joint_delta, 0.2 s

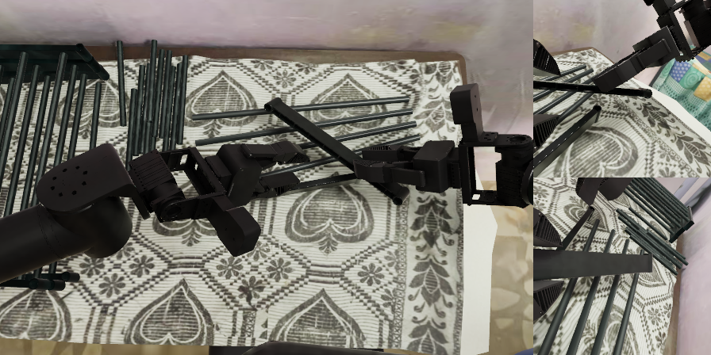R joints -13 -40 9 -116 -63 73 27, 398 -101 98, 19 83 -52, 63 -51 -58, 34. L joints -52 66 -75 -131 -8 8 -27, 375 15 139, 30 -77 -57, -58 33 -75, 41. Camera 166 28 851, 26 5 -96, 3 -100 -4

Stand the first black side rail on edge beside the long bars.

R460489551533481482524466 L500500500500499500500501
